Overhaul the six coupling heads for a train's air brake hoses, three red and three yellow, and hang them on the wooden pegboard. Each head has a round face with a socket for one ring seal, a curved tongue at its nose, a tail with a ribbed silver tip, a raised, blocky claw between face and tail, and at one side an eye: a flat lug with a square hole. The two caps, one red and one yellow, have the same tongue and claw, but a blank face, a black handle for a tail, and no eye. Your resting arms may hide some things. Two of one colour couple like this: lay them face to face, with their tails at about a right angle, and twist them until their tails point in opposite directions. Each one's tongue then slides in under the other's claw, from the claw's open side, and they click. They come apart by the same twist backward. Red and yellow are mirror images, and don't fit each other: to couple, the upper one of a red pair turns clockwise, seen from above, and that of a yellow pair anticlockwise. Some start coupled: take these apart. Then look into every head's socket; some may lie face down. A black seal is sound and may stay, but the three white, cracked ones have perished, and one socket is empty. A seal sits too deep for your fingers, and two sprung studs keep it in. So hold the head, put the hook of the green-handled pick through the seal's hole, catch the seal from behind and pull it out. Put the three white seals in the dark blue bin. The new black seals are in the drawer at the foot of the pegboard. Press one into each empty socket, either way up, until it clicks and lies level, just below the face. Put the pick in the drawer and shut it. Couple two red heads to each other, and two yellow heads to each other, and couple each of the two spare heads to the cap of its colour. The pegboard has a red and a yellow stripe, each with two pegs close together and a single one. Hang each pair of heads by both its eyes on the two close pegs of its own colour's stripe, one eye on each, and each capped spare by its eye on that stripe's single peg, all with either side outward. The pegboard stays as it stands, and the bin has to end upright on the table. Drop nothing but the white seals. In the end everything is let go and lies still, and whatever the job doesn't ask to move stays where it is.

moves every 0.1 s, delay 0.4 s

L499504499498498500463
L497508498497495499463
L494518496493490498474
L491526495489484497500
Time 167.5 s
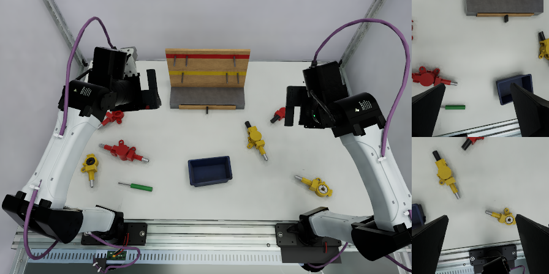C560 R570662360514575565599491489090 L456662375523571567597477491091

L489530494487480496500
L488531494486478496500
L487534493485477496500
L485536493485476496500
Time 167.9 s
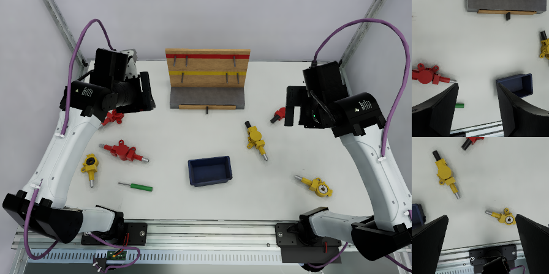C560 R570662360514575565599491489090 L455666374520574564597476498054

L484536493485475496500
L484535493485474496500
L485534493485474496500
L485535493485475496500
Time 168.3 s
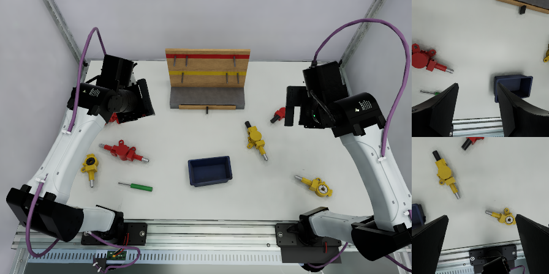C560 R570662360514575565599491489090 L453674372513581557595473516054

L485535492484475496500
L485535491484475497500
L485535491484475497500
L486535489484475497500
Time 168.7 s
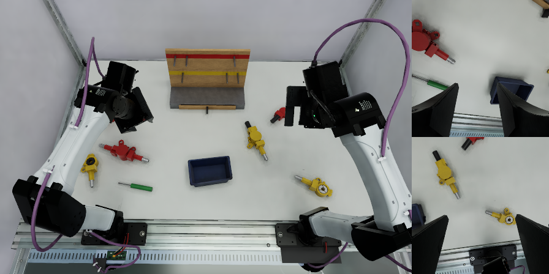C560 R570662360514575565599491489090 L449686370504589545586474543054

L485535489484475497500
L486534488484476496500
L488534488484476496500
L490531488485478496500
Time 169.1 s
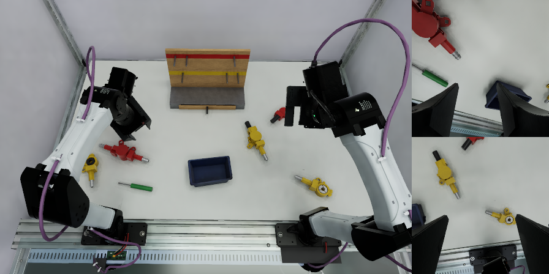C560 R570662360514575565599491489090 L446695368500594533576479562054

L494524490488482496500
L495519491490485496500
L495516492492487497500
L496515493492489497500
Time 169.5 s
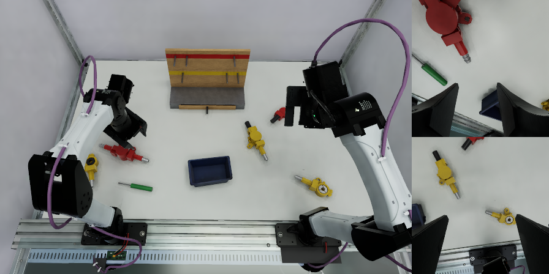C560 R570662360514575565599491489090 L442705366496598518559487580054

L496514494493490498500
L497512495493491498500
L497509495495493498500
L497509495495493498500
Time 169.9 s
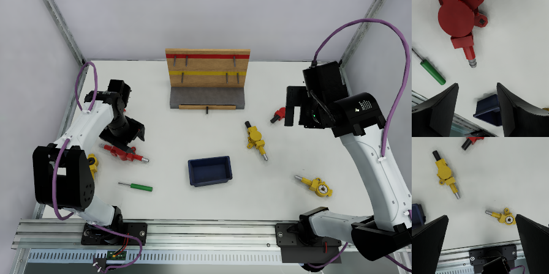C560 R570662360514575565599491489090 L440712364497600508546494588054

L497509494494493498500
L497510494494493499500
L498508495495494499500
L499506495496496499500
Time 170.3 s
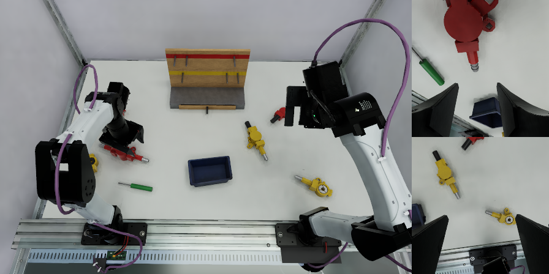C560 R570662360514575565599491489090 L439714364498600505541497591054

L499503496497497499500
L498503495497497499500
L498503495497497499500
L498503495497497500500
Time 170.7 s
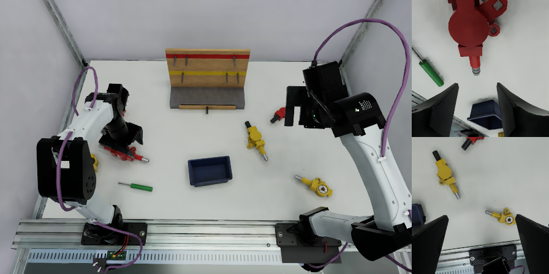C560 R570662360514575565599491489090 L439716364498600502537499593054

L499502496497498500500
L500502497
L500501497
L500499497
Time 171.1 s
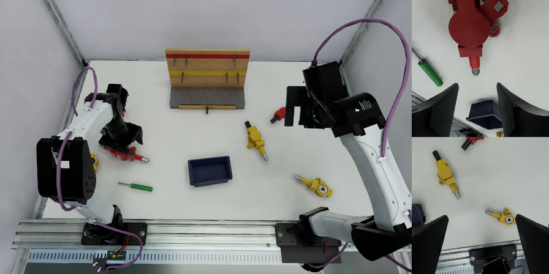C560 R570662360514575565599491489090 L438716364499600502536499593054

L500499497
L500499497
L500499498
hold
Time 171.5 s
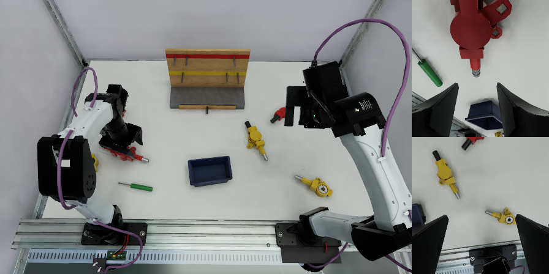C560 R570662360514575565599491489090 L438717363499600500535500594054

hold
hold
hold
hold
L502504500
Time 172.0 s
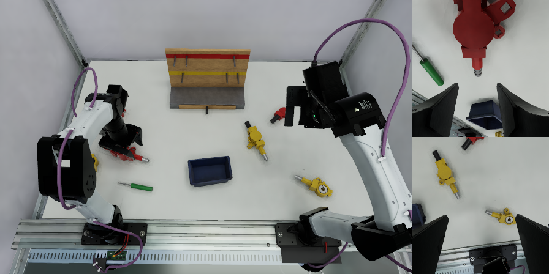C560 R570662360514575565599491489090 L438717363499600499535501594054

L503509499
L506519498502499500500
L508524499
L508523502504499499500
L508518507505500499500
L507516509505501499500
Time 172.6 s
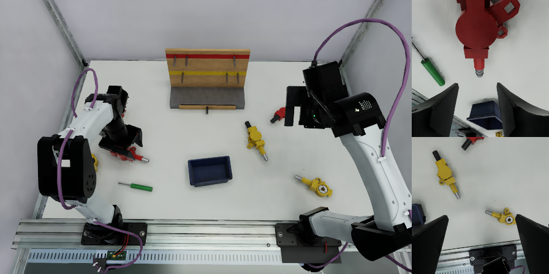C560 R570662360514575565599491489090 L438719361499600497534503594054

L506515508505501500500
L506513507504501500500
L506512506503501500500
L505511507503501500500
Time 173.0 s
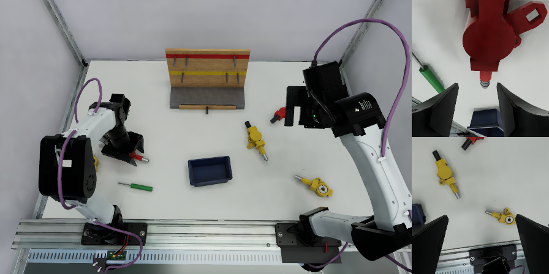C560 R570662360514575565599491489090 L439725360499600498532502595054

L505512506
L505510504
L505508505
L505507505502502499500
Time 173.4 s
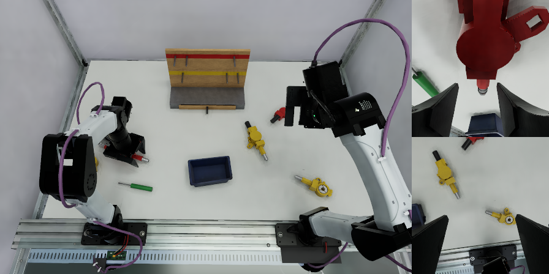C560 R570662360514575565599491489090 L439728360499600499532501595054

L504506504
L504506503
L504504503
L503503503
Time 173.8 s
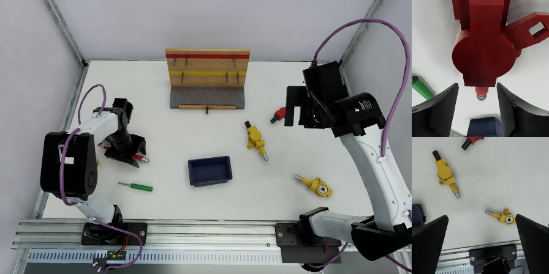C560 R570662360514575565599491489090 L439730360499600499532501595054

L503503503
L503503503
L503503502
L503502501
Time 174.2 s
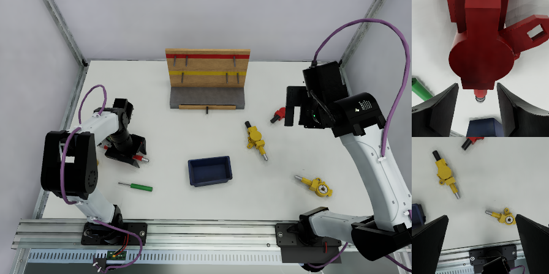C560 R570662360514575565599491489090 L440730361499600499532501595054

L502501500
hold
hold
hold
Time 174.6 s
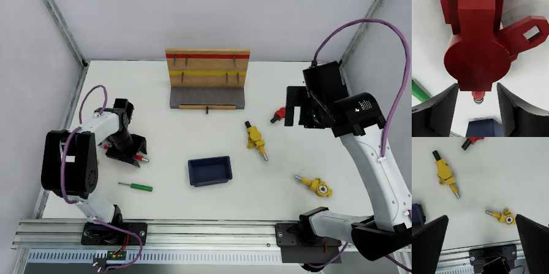C560 R570662360514575565599491489090 L440731361499600500532500595054

hold
R498500500502498499470 L500500499500500501460
R496501501504496498470 L500500499500500501460
R491501502509491496479 L500500500500500500460
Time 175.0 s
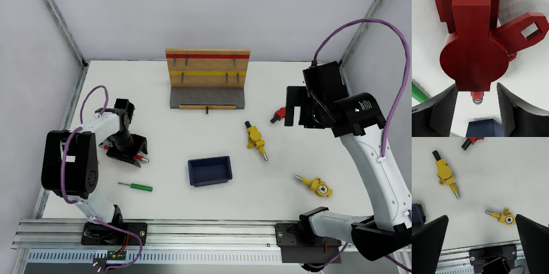C560 R570662360514575565599491489090 L440731362499600501533499595054

R486498504515486495500 L500499500500500500483
R484493507520483494500 L500499500500499500484
R484489511523482493500 L499500500500499500484
R484487514525482492500 L499493500
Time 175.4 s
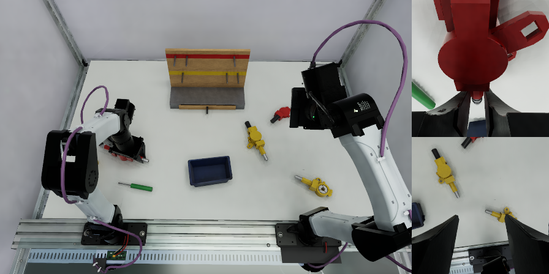C560 R568664359513575565599490492061 L441731361499600501533499594017

R482488516525482492500 L500487500
R482487516525482492500 L502475499501500499490
R482485516526483493500 L503462498502501498490
R481484515526483493500 L511454498506505493490
